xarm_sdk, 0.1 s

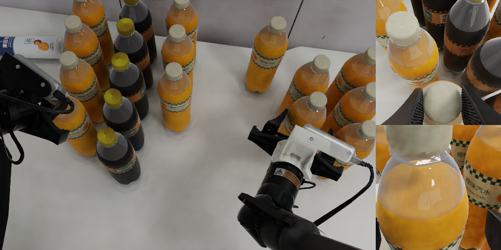R 375 -202 170, 87 -32 -37, -33 -94 3, 79. L 327 231 247, 61 -30 -73, -44 -90 0, 29. Camera 80 -32 865, 35 6 -93, 15 -99 0
right.set_servo_cartesian([374.6, -202.5, 170.1, 175.2, -68.3, -15.0])
right.set_gripper_position(673)
left.set_servo_cartesian([327.0, 231.1, 247.1, -179.7, -42.9, -26.2])
left.set_gripper_position(251)

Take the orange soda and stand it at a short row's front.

right.set_servo_cartesian([392.2, -204.3, 157.7, 177.8, -69.0, -16.6])
right.set_gripper_position(645)
left.set_servo_cartesian([324.6, 231.9, 239.8, -180.5, -42.3, -25.5])
left.set_gripper_position(168)
